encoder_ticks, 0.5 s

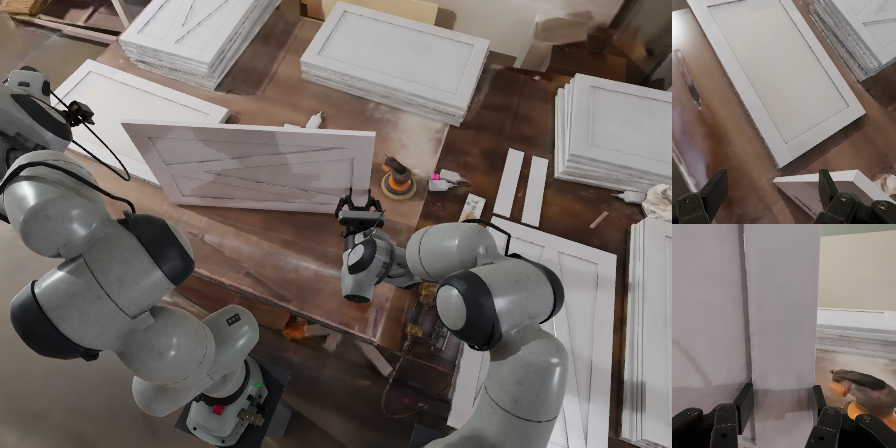R joints 13 41 30 -118 -157 114 152, 610 156 148, 95 29 -12, 29 -96 0, 52. L joints 61 -7 -1 -119 -25 137 14, 363 815 420, 48 25 -84, 79 -54 28, 77. Camera -43 -15 1203, 44 17 -88, 36 -93 0
2198,2516,2392,702,265,3342,3779,52,2745,1972,2033,698,1766,3606,2211,77

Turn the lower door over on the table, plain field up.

2198,2519,2393,705,266,3341,3777,11,2734,2089,1988,921,1874,3322,1845,76
